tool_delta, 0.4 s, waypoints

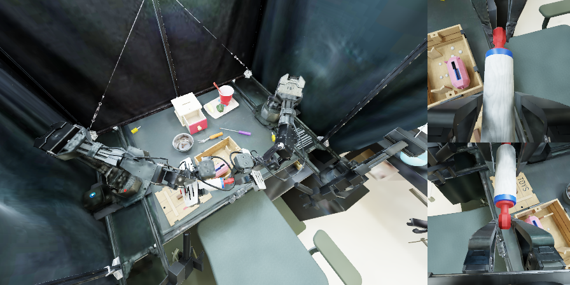R 65 591 195, -70 68 -21, -28 2 96, 19. L -33 582 173, 55 83 10, 22 -3 -97, 39. Camera 837, 0 85 52, 100 0 0

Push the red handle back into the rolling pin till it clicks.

R500501500499500500526 L506491501502502499461
